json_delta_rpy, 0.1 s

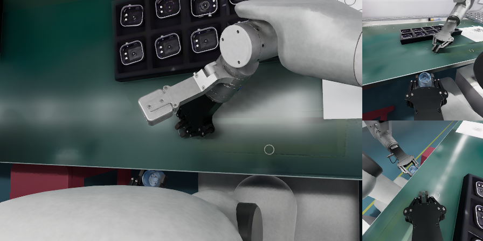R 174 78 13, -45 67 -59, 83 55 -1, 12. L 70 161 -14, 88 -22 -42, -23 -97 3, 42. Camera 144 -204 702, 6 38 -92, -1 -92 -39

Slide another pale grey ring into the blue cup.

{"right": {"position": {"x": -6.2, "y": 8.6, "z": -0.5}, "rotation": {"roll": -0.2, "pitch": -0.1, "yaw": 0.8}, "grip": 0.18}, "left": {"grip": 0.00}}
